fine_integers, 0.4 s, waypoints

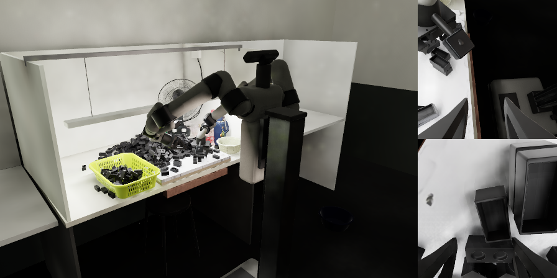R 502 -86 12, 7 -9 -99, 71 70 -1, 55. L 412 113 151, -21 -81 -55, -97 14 18, 36. Camera -848 990 753, 72 -60 -34, -64 -77 0
50207,-8630,1205,11687,28043,-808,5536,41158,11255,15069,15365,-16045,6266,3608

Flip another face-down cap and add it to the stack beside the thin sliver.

50429,-7746,1603,11605,28053,-584,3904,41144,11240,15052,15363,-16041,6264,3606
